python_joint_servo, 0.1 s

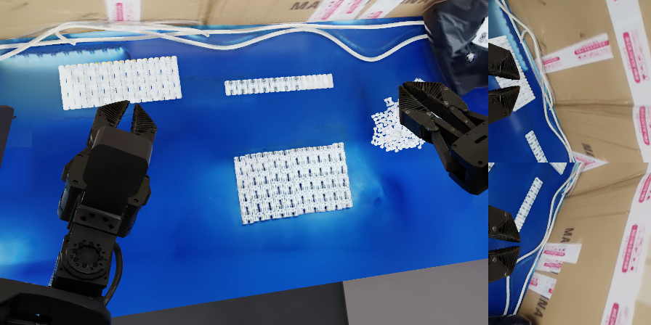R joints 45 -24 2 -140 -8 36 6, 298 -186 166, 71 29 -64, 41 -91 4, 6. L joints 44 22 -4 -141 2 38 -5, 306 175 167, 73 -26 -64, -41 -91 -10, 9. Camera 173 181 858, 8 -19 -98, -13 -97 18
right.servo_j([0.788, -0.418, 0.034, -2.438, -0.145, 0.630, 0.102])
right.gripper.move(0.006)
left.servo_j([0.776, 0.392, -0.074, -2.462, 0.039, 0.669, -0.085])
left.gripper.move(0.009)

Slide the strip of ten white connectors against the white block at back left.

right.servo_j([0.706, -0.479, 0.075, -2.404, -0.129, 0.663, 0.150])
right.gripper.move(0.000)
left.servo_j([0.674, 0.444, -0.143, -2.433, 0.015, 0.735, -0.124])
left.gripper.move(0.000)
